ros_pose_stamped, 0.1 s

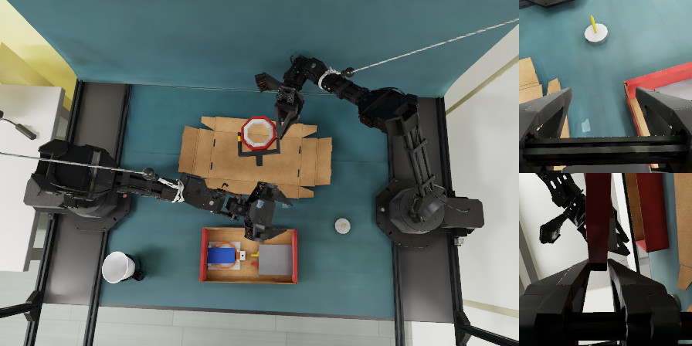R 184 -67 158, -96 28 -5, 0 -20 -98, 15. L -43 -89 114, -9 -84 -54, -97 20 -15, 64. Camera -151 -23 1026, 24 1 -97, 5 -100 0
right_pose: {position: {x: 0.1838, y: -0.0669, z: 0.1584}, orientation: {x: -0.619, y: -0.378, z: 0.464, w: 0.508}}
right_gripper: {position: 0.0153}
left_pose: {position: {x: -0.0429, y: -0.0890, z: 0.1144}, orientation: {x: 0.528, y: -0.701, z: 0.352, w: 0.326}}
left_gripper: {position: 0.0640}

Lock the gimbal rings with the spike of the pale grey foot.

right_pose: {position: {x: 0.1779, y: -0.0712, z: 0.1730}, orientation: {x: -0.631, y: -0.350, z: 0.427, w: 0.545}}
right_gripper: {position: 0.0000}
left_pose: {position: {x: -0.0432, y: -0.0913, z: 0.1174}, orientation: {x: 0.523, y: -0.702, z: 0.355, w: 0.330}}
left_gripper: {position: 0.0642}
